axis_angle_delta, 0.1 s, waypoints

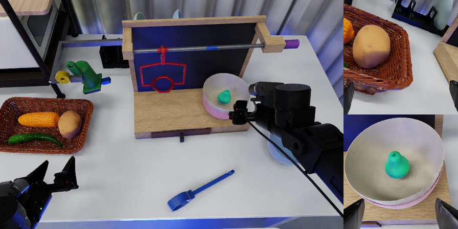R 356 -230 181, 76 18 -63, 8 -98 -18, 64. L 234 272 105, 96 -16 -24, -5 -91 41, 88. Camera -4 -4 699, 55 -4 -84, -3 -100 3

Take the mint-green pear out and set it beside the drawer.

right position: 1.7 0.4 -0.4; rotation: -0.69 0.66 0.28 7.8; gripper: 6.1
